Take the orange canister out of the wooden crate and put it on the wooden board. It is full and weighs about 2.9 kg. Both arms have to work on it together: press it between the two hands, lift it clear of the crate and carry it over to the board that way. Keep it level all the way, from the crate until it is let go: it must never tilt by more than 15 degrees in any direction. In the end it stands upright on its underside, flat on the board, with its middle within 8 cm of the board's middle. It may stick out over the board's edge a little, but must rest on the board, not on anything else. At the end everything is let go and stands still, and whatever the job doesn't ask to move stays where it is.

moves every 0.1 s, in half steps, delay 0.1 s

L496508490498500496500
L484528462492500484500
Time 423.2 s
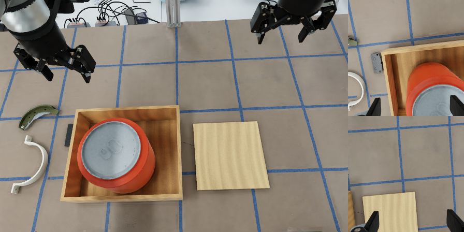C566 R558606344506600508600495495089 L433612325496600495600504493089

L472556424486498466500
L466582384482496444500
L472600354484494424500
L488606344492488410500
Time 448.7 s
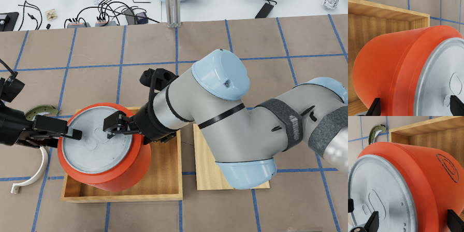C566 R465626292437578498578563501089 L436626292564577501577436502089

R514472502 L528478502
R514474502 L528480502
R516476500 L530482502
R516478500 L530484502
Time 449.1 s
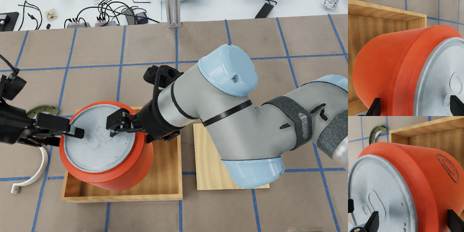C566 R467624293437578498578563501089 L438624292564577501577436502089

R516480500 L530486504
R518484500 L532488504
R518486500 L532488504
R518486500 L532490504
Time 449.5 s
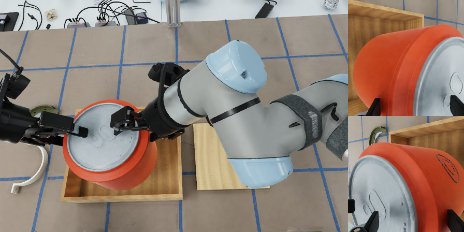C566 R470623293437578498578563501089 L441623292564577501577436502089

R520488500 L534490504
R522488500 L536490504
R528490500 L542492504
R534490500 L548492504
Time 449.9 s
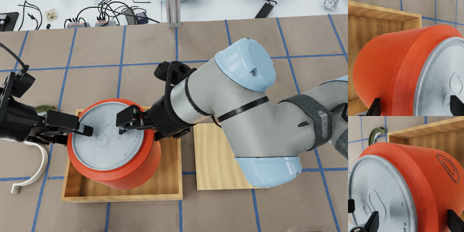C566 R473622294437578498578563501089 L444623292564577501577436502089

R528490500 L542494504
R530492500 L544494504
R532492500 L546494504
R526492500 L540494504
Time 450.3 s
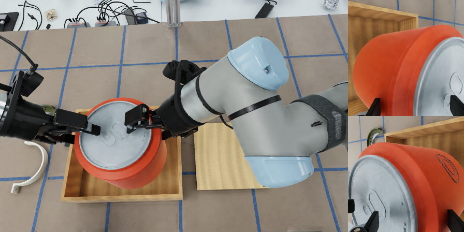C566 R477622294437578498578563501089 L448622293564577501577436502089

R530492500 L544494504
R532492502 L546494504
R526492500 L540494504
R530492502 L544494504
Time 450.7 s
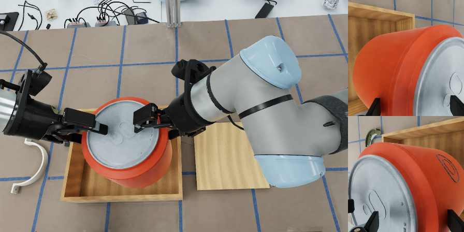C566 R482622294437578498578563501089 L452622293564577502577436502089

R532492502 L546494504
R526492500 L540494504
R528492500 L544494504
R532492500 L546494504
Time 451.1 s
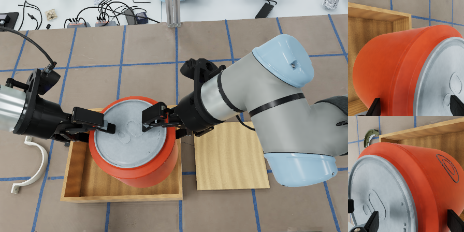C566 R486622295437578498578563501089 L456622294564577502577436502089

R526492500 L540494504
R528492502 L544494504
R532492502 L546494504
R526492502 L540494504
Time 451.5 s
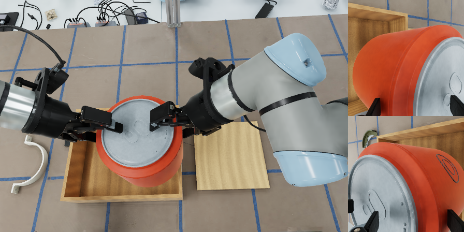C566 R490622295437578498578563501089 L460622294564577502577436502089

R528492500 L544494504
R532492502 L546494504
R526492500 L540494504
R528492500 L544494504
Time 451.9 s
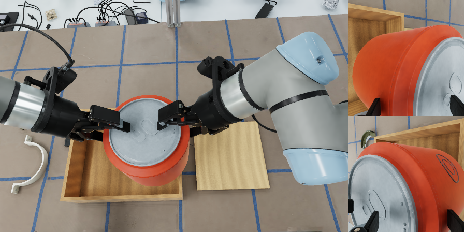C566 R495622295437578498578563501089 L465622294564577502577436502089

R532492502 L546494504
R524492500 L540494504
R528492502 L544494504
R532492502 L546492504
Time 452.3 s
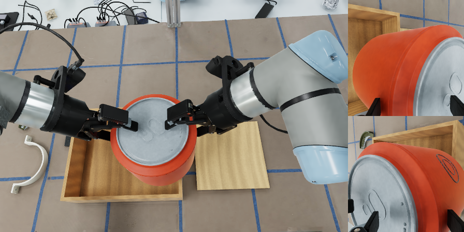C566 R498622296437578498578563501089 L469622295564577502577436502089

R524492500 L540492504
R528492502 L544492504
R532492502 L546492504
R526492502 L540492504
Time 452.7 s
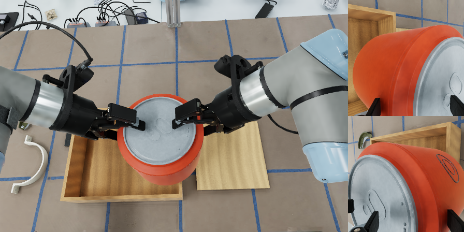C566 R502622296437578498578563502089 L473622295564577501577436502089

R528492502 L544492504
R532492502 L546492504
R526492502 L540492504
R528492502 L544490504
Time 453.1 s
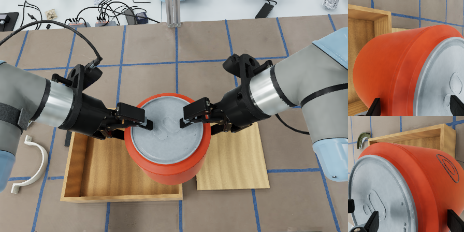C566 R506622296437578498578563502089 L477623295564577501577436502089

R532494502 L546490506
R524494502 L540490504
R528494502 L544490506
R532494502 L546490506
